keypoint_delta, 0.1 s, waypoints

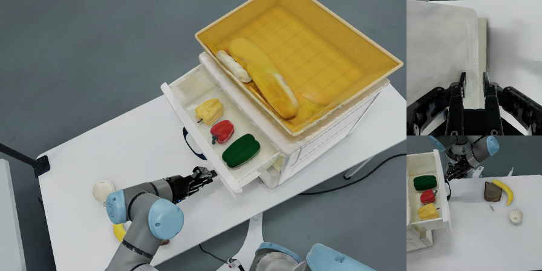R -109 858 240, 65 65 41, -54 76 -35, 28. Camera 1053, -14 91 40, 99 15 0

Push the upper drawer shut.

R518500512498501500504495503
